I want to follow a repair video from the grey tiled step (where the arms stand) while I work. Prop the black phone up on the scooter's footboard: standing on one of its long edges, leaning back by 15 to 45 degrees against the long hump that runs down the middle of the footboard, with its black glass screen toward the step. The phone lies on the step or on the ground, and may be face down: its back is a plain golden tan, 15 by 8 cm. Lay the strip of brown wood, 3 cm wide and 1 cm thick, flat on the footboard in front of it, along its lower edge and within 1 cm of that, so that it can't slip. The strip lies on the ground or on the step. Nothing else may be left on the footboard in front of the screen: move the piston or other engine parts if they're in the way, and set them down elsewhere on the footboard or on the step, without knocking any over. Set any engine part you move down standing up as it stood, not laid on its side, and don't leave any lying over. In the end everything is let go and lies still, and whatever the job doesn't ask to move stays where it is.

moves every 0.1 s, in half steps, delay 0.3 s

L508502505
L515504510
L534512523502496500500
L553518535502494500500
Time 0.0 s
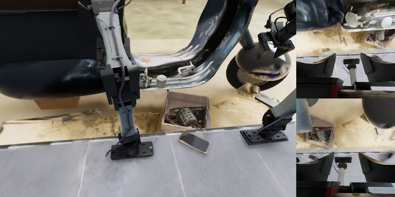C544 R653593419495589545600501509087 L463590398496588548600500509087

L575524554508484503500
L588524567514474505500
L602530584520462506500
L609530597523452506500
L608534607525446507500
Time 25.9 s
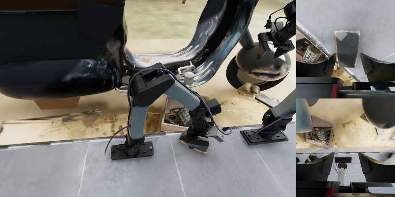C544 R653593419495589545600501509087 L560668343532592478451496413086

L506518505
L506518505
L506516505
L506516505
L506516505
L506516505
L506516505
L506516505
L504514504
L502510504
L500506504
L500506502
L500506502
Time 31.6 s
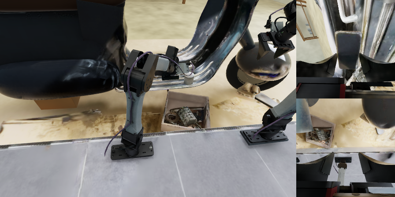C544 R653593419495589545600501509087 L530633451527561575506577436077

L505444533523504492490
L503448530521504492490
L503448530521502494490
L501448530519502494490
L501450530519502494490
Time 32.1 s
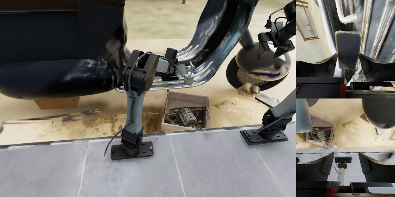C544 R653593419495589545600501509087 L530635452528559576506578437077

L501450530519502494490
L501450530519502494490
L501450530519502494490
L501450530519502494490
L501452528519502494490
L506456523517502496490
L509464515513502495490
L509468511508502497490
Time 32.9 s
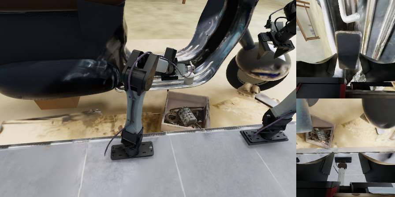C544 R653593419495589545600501509087 L529634453528557577506579439077

L509472509508502497490
L507472509508502497490
L507472509508502497490
L507472509506502497490
L507474509506502497490
L507474509506500497490
L505474509506500497490
L505474509506500497490
L505474509506500497490
L505474509506500497490
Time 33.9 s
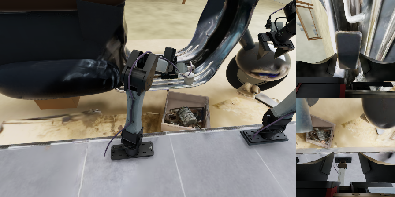C544 R653593419495589545600501509087 L529632455529554579507581442077

L505480511506500497490
L505486513506500497490
L504500517506498499490
L504514519
L504524520504496498490
L500528518
L498520516
L497516512502496498490
L495518510
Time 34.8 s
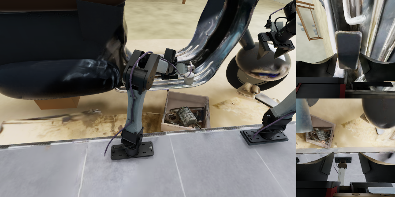C544 R653593419495589545600501509087 L530634457530553579507582443077

L495520508
L495520508
L495518506
L495518506
L495516506
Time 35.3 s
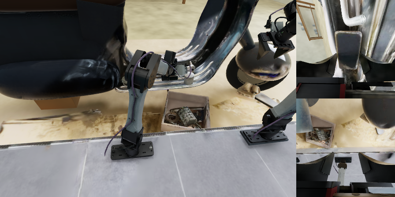C544 R653593419495589545600501509087 L531637459530552580508582444077

L495516506
L495516506
L495516506
L495516506
L495518506
L495518506
L493520505
L495524506
L495526506
L495530506
L493530505
L494528503
L494528503
L494528503
L494528503
L494528503
L494528503
L494528503
L494532503
L494536503
L494538503
L494540503
L494540503
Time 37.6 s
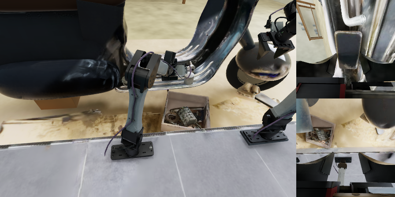C544 R653593419495589545600501509087 L531637459530552580508582444077

L494540503
L494540503
L494540503
L494540503
L494538503
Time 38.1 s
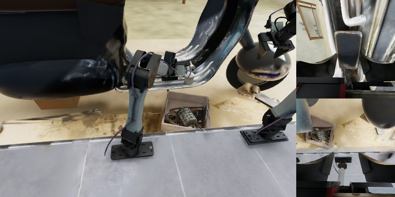C544 R653593419495589545600501509087 L531637459530551581508583445077

L494540503
L494540503
L494552503498496502514
L494564503498496502510
L494564503498496502509
L489564491490496503500
L486566477485496505500
L487566469483496506500
L488566459483496506500
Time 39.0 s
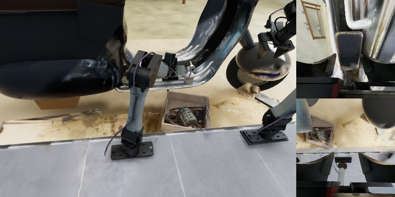C544 R653593419495589545600501509087 L532637462531546584510586450086

L489568449481496508500
L488568441479496508500
L486568434477496510500
L487568428475496510500
L489568427473496509500
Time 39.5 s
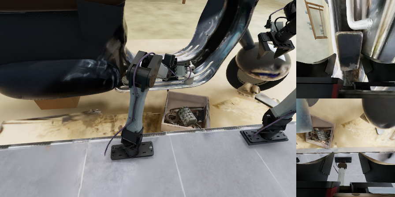C544 R653593419495589545600501509087 L532637462531541585511588453086

L491568431473496509500
L492568437473496509500
L492568443473496509500
L489568447473496509500
L489568449473498509500
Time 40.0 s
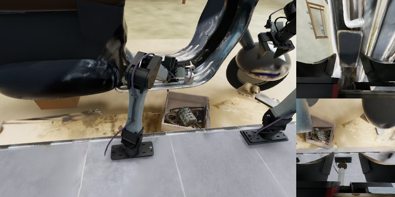C544 R653593419495589545600501509087 L532637457531541586511588454086

L489568451473498509500
L489568451473498509500
L491568451473498509500
L491568451473498509500
L489568451473498509500
L489568451473498509500
L489568451473498509500
L491568451473498509500
L491568451473498509500
L490568455473498509500
L490566459475498510500
L490568459475498510500
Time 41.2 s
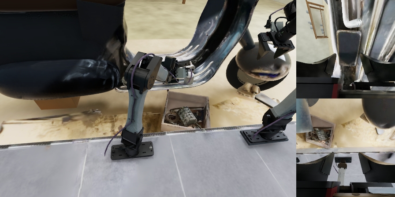C544 R653593419495589545600501509087 L532637456531541586511588454086

L490568459475498510500
L490568461475498510500
L490568461473498509500
L490568461473498509500
L490568461473498509500
L490566461473498509500
L490568461473498509500
L490566461475498510500
L490566463475498510500
L490566463475498510500
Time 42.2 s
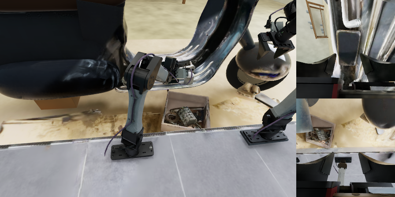C544 R653593419495589545600501509087 L532637456530541586512588454086

L489566465475498510500
L490566459475498510500
L490566455475498510500
L491566447475498510500
L492566443473500509500
L494566441473500509500
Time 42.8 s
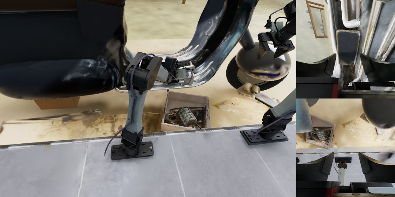C544 R653593419495589545600501509087 L532637455530541586512588454086

L494566441475500510500
L493566447475498510500
L491566451475498510500
L490566459475498512500
L490566463475500510500
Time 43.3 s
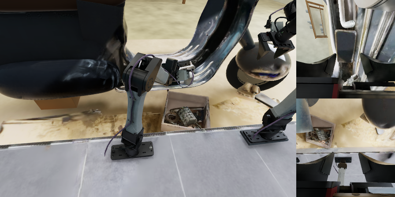C544 R653593419495589545600501509087 L533637450530541586512588454085

L489566465475500510500
L489566465475500510500
L487566465475500510500
L487566465475500510500
L489566465475500510500
L489564465475500510500
L489564465475500510500
L489566465475500512500
L489566465475500512500
L489566465475500510500
L489566465475500510500
L489566465475500510500
L489566465475500510500
L489564465475500510500
L489566465475500510500
L489564467477500510500
L489562469477500510500
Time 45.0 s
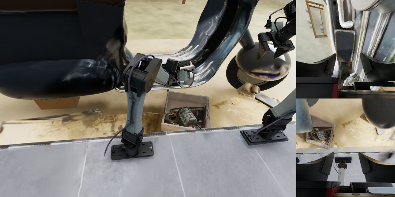C544 R653593419495589545600501509087 L533637449530541586513588454085

L489564469477500512500
L489564471477500512500
L491562469477500512500
L491554465477500512500
L492544461475500512500
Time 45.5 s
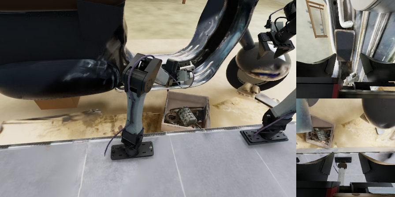C544 R653593419495589545600501509087 L533637448530541586513588454085

L493516451477500510500
L494488443477500510500
L493456433481498508500
L491420433487496507500
L471414429490488499482
L453422425492482495482
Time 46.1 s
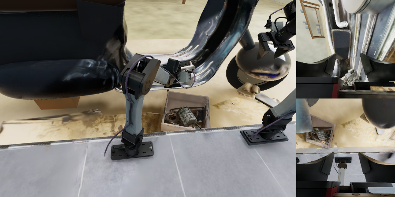C544 R653593419495589545600501509087 L533637443530548582510584447086

L420462412483466488489
L396502397474454483500
L373542379460436476500
L362556370455424469500
L356556365455414465500
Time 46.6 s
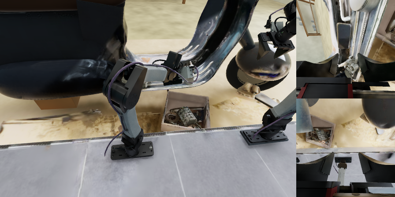C544 R653593419495589545600501509087 L527624427526553581518580442068

L349556363457408464500
L347556360460404462500
L351558357460404462500
L357562357462406462500
L367566356464410460500
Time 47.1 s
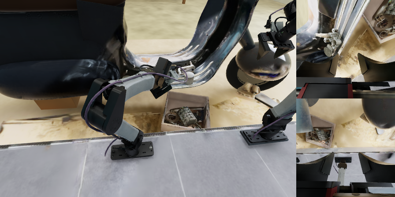C544 R653593419495589545600501509087 L504633403506569572559556442068

L385570364466418460500
L400568374470426461500
L418570391472436461500
L429574405476444461500
L442582432481456466500
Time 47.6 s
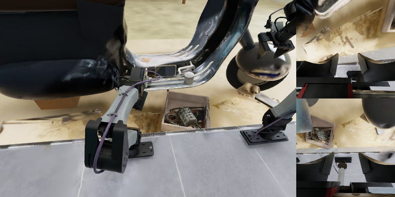C544 R653593419495589545600501509087 L473644379482582555594530487068

L448590457485464468500
L467596509492476475500
L473594554502480482500
L482596599509488493500
L487596627514486499500
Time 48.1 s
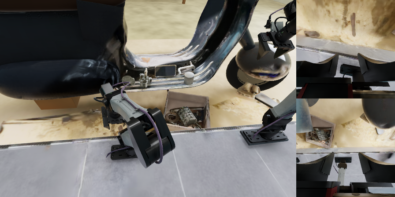C544 R653593419495589545600501509087 L457662360481593530594509532068

L487596631520490506500
L480594623523488510500
L472584602523488514500
L472578582521490514500
L472562564519492514500
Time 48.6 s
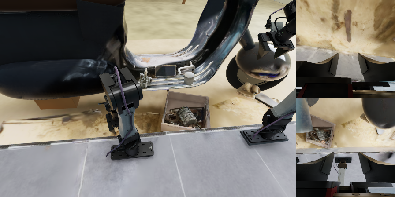C544 R653593419495589545600501509087 L459686371492597521593500536068

L473552552517494512500
L476534544515496512500
L479522534511498509500
L481510528509500509500
L484504521505500507500
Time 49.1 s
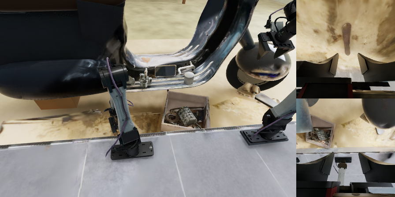C544 R653593419495589545600501509087 L459701379489596525592500539068

L489504513
L489504509
L491504505
L491504505
L491504505
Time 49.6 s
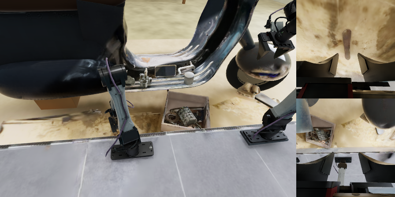C544 R653593419495589545600501509087 L457704382486594530592501540068

L492504503
L492504503
L492504503
L492504503
L492504503
L491504505
L493502507
L495500508
L496500504
L498500504
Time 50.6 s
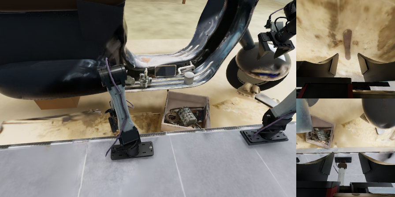C544 R653593419495589545600501509087 L457704382486595529592501540068

L498500504
L498500504
L498500504
L498500504
L498500504
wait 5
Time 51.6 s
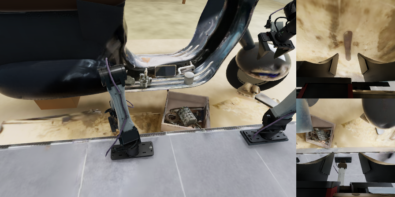C544 R653593419495589545600501509087 L456704383485594530591502541068

L500506500
L500514500
L498524504
L495528506
L495524510
L495516512
L495512512506502503500
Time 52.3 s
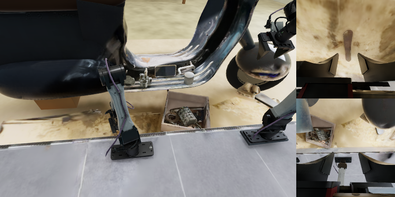C544 R653593419495589545600501509087 L456707382486595528591502540068

L495512510
L495514506
L498516504
L495512506
L495510506
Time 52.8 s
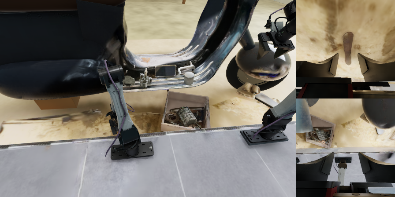C544 R653593419495589545600501509087 L456711383485595528591502540068

L495510506
L495510506
L495510506
L495510506
L495510506
L495510506
L495510506
L495510506
L495510506502500500460
L495510506502500500460
L498510502502500500460
L501510494498500500470
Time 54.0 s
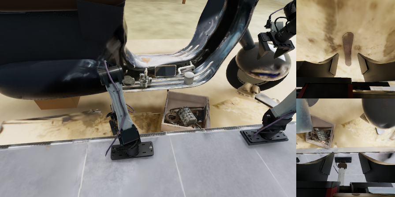C544 R653593419495589545600501509087 L456712383485595529592502540061

L500500500500500500500
hold
L500498500
L500496498500500500514
L500494498
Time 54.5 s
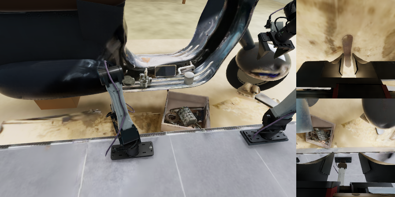C544 R653593419495589545600501509087 L456712384485594531592502540029

L500494498500500500496
L500496498500500500488
L500496498500500500493
L500496498500500500471
L500496498500500500471
L500496498500500500472
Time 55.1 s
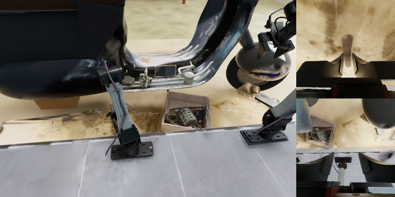C544 R653593419495589545600501509087 L456712384485594531592502540029

L500496498500500500472
L500496498500500500472
L500496498
L500496498
L500496498
L500496498
L502496496
L503498494
L503500492
L503502494
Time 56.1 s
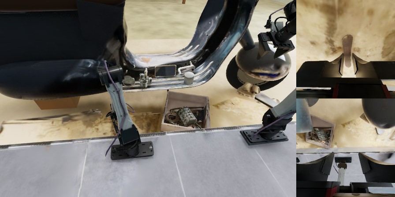C544 R653593419495589545600501509087 L456712385485594531592502540029

L503502494
L503502494
L503502494
L503502494
L503502494
L503502494
L502502496
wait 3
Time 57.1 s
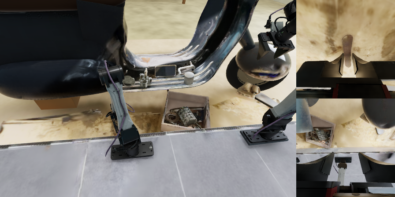C544 R653593419495589545600501509087 L456712384485594531592502540029

L500490498
L500482498
L500454500
L500430502
L502402498
L507390489
L515386469490500495490
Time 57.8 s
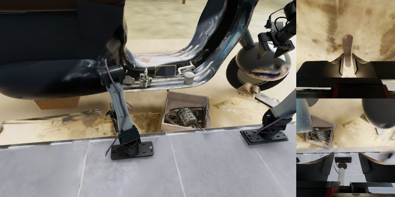C544 R653593419495589545600501509087 L456707385485594531592502540029

L524388456484500494490
L532378445483500492490
L536366443485500492490
L541352434485498492490
L548350422485498492490
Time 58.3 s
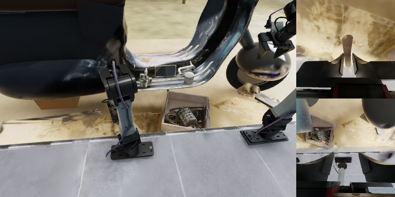C544 R653593419495589545600501509087 L456682385482591537592502540029

L553348413481496492490
L553348407481496492490
L557346411481494492490
L561346416483494492490
L574352439483492492490
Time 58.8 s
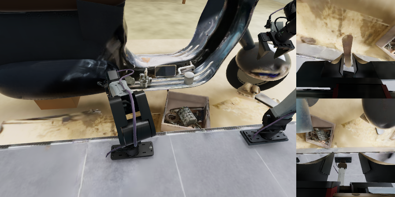C544 R653593419495589545600501509087 L462650378482591538593502538029

L585358456484490494490
L597382493486498497490
L600408524486504501490
L595444554487522507490
L589464573495540512490
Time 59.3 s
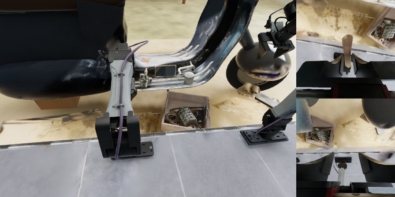C544 R653593419495589545600501509087 L477617370487591539595500531029

L582482586503556514490
L581488596509568513490
L581492612513580511490
L588498625515586510490
L596502632515592508490
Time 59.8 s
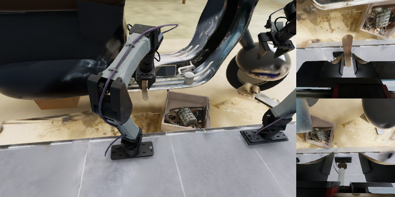C544 R653593419495589545600501509087 L497609380492594533600507502029

L604504631514596503490
L608504631514600501490
L608506629514600501490
L606510625514600501490
L605512621512598501490
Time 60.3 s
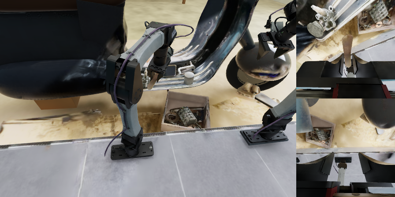C544 R653593419495589545600501509087 L510611400501593536587517453029

L596522612510592501490
L588528605510586501490
L573546596508576499490
L563556595508566497490
L546570589507548495490
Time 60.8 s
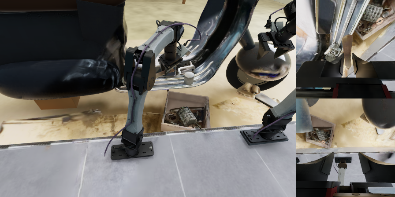C544 R653593419495589545600501509087 L524615419515593533553521418029

L533576590507534493490
L520572584509520491490
L514570578509514491490
L516564562505510490490
L517558552503506490490
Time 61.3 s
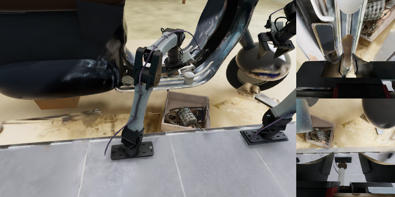C544 R653593419495589545600501509087 L532628433522594526519522404029

L516554540503504490490
L513550531501504492490
L513548527501504492490
L513542529501504490490
L511546527501502492490
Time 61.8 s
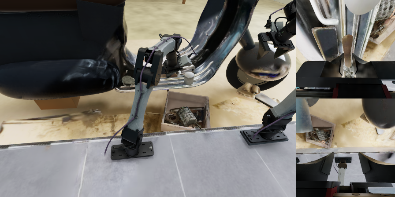C544 R653593419495589545600501509087 L533636440523593527516524404029

L510548525501502492490
L510548525501502492490
L510544525501502492490
L512532525501502492490
L512526525501502492490
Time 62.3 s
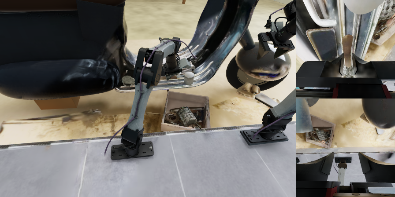C544 R653593419495589545600501509087 L533640441524593527515524404029

L510526523501502492490
L510526521499502492490
L510526521499502492490
L508528519499502494490
L508528519499502494490
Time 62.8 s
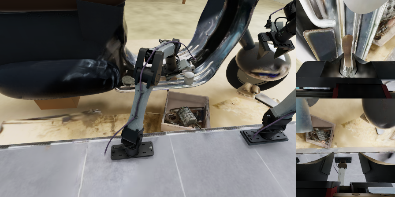C544 R653593419495589545600501509087 L533642441524593528515525404029

L508528519499502494490
L508526519499502494490
L508528519499502494490
L508528519499502494490
L508526519499502494490
L508526519499502494490
L508528519499502494490
L508528519499502494490
L508528519499502494490
L508528519499502494490
L508528519499502494490
L506524517499502494490
L507512511
L505500507
L506496503
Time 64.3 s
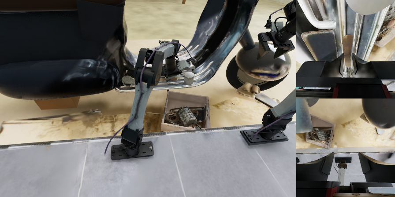C544 R653593419495589545600501509087 L533644443525593527515524404029

L504496500
L504496500
L504498500
L502498504
L501498510
L498498516
L498496520
L498494524
L496494522
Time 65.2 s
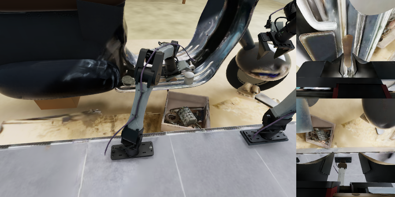C544 R653593419495589545600501509087 L534646444527593527515524404029

L496496518
L495496514498502502490
L495496510
L495498508
L494498499
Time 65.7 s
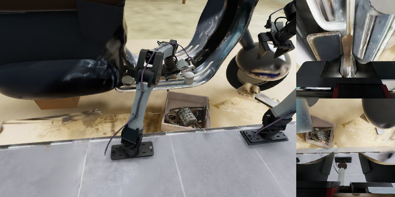C544 R653593419495589545600501509087 L533646449528592529515526405029

L494498495
L494498495
L494498497
L494498495
L494498497
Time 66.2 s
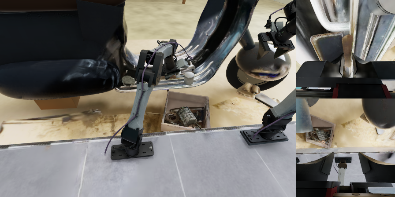C544 R653593419495589545600501509087 L533646450528592529514526404029

L494498497
L494496497
L494498497
L494498497
L494498497
L494498497
L494496497
L494498497
L496498498
L496496498
L496496498
L496496498
L496496498
